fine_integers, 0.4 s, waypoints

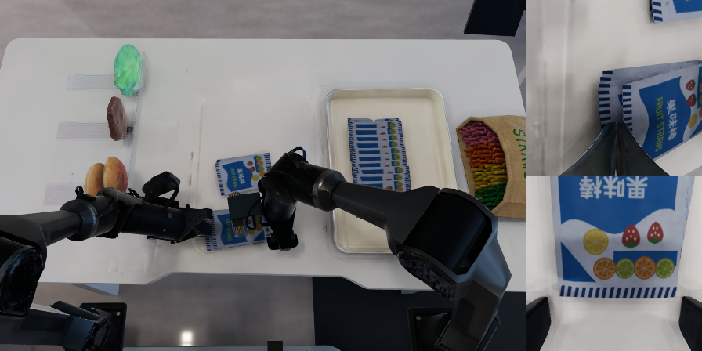R 208 -8 14, -5 8 -100, 99 17 -3, 86. L 190 127 19, 9 -57 -81, 11 -81 58, 0. Camera -25 -1 857, 36 2 -93, 1 -100 -1
20845,-831,1388,-19744,-23309,-451,8561,18955,12655,1851,25172,1800,659,0

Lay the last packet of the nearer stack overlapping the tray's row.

20927,14,1587,-19711,-23323,-751,8618,18672,12835,1486,25392,1733,483,0
